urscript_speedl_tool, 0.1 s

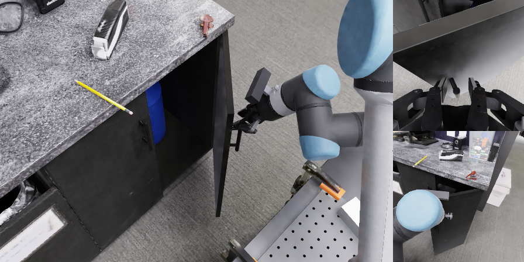R 120 918 608, -51 83 22, 40 0 92, 34. Camera 798, 0 85 53, 100 0 0

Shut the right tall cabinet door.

speedl(in_tool([0.045, -0.030, 0.031, 0.00, 0.00, 0.00]), a=5)
rq_move(154)
